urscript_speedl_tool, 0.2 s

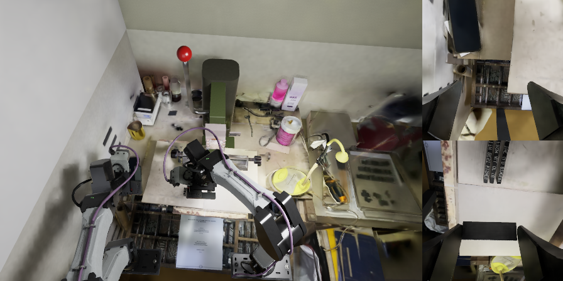R 1 835 332, -24 97 8, -3 -9 100, 69. L -293 833 347, 3 71 70, 100 -1 -4, 87. Camera 947, 2 84 54, 100 -2 0

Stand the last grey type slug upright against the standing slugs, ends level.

speedl(in_tool([0.083, 0.060, 0.028, 0.01, -0.49, -1.43]), a=5) # right
rq_move(81) # right
speedl(in_tool([0.000, 0.000, 0.000, 0.00, 0.00, 0.00]), a=5) # left
rq_move(1) # left
